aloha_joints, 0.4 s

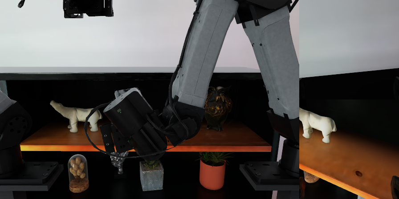R joints 97 115 42 38 75 25, 118 62 300, 93 33 -16, 35 -92 16, 98. L joints -38 57 65 -22 -29 -8, 307 173 608, 97 -13 -22, -13 -99 2, 98. Camera -415 5 494, 98 0 -22, 0 -100 0
[-0.660, 1.003, 1.135, -0.387, -0.511, -0.146, 0.99, 1.697, 2.012, 0.725, 0.660, 1.304, 0.442, 1.00]

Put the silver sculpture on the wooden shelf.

[-0.660, 1.003, 1.135, -0.387, -0.511, -0.146, 1.00, 1.678, 2.332, 0.816, 0.913, 1.318, 0.500, 1.00]
